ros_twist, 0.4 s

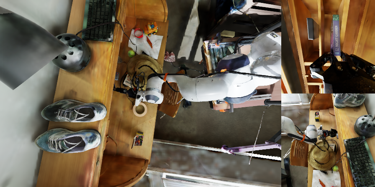R 897 49 172, 95 -32 0, 0 -1 -100, 27. Camera 718 148 944, -1 -6 -100, -99 12 0

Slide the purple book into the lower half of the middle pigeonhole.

twist: {linear: {x: 0.001, y: 0.001, z: -0.003}, angular: {x: 0.00, y: 0.00, z: 0.00}}
gripper: {position: 0.005}
